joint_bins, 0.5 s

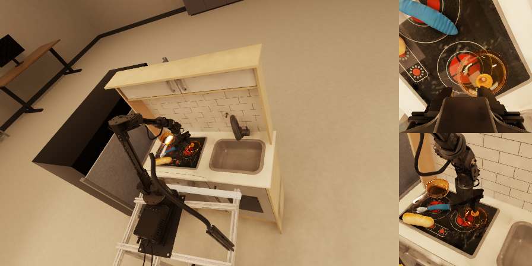R joints 4 19 32 2 37 -56, 284 19 128, 1 0 -100, 84 -54 0, 33. Camera -208 -498 837, 56 45 -70, 27 -89 -36

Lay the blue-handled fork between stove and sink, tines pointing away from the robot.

154 132 124 128 130 80 145
